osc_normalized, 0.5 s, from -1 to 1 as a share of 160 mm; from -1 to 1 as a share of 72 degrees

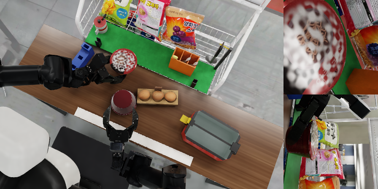R 360 -115 120, 95 33 0, 33 -95 0, 92. L 530 -39 60, 64 -46 -61, -59 -81 0, 81. Camera 175 -279 1249, 22 9 -97, 39 -92 0

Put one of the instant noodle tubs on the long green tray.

[0.000, 0.000, 0.000, 0.000, 0.000, 0.000, -0.99, 0.353, 0.173, 0.044, 0.006, 0.003, 0.174, -0.54]
